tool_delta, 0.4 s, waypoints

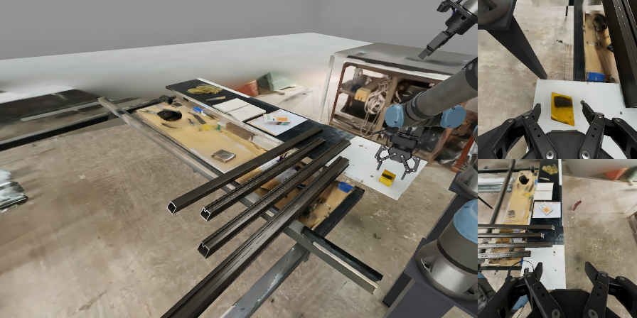R 730 211 1010, -34 88 34, 73 1 69, 88. L 614 616 764, -26 92 -29, -73 1 68, 88. Camera 711, 0 57 82, 100 0 0

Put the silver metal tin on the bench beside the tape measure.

R500500500 L535500412500500500499
